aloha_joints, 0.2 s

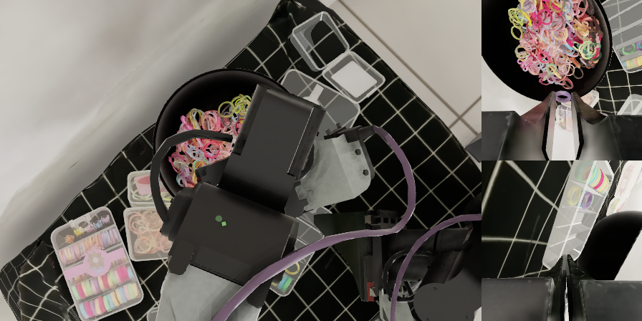R joints 93 108 37 25 36 -61, 109 -37 16, 57 58 -58, 38 45 81, 0. L joints -65 113 96 -53 -2 48, 213 19 122, 18 -29 -94, -90 34 -28, 17. Camera 138 68 792, 13 -11 -99, -68 -73 -1
[-1.133, 1.974, 1.679, -0.930, -0.039, 0.831, 0.20, 1.617, 1.890, 0.642, 0.435, 0.634, -1.057, 0.00]

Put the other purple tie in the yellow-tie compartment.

[-1.209, 1.799, 1.421, -0.639, -0.083, 0.556, 0.12, 1.618, 1.897, 0.643, 0.429, 0.613, -1.055, 0.00]
